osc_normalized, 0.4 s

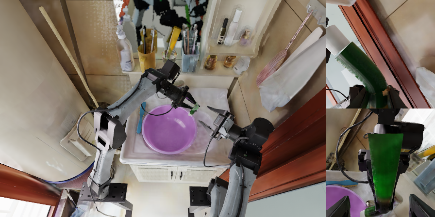R 227 -177 337, 61 79 -2, 66 -49 57, 59. L 296 -149 291, -35 -85 -39, 70 -52 49, 19. Camera -121 -35 873, 57 3 -82, 4 -100 -1

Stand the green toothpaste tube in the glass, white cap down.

[0.081, 0.107, 0.000, 0.023, -0.027, -0.012, -0.22, 0.000, 0.000, 0.000, 0.000, 0.000, 0.000, 0.72]
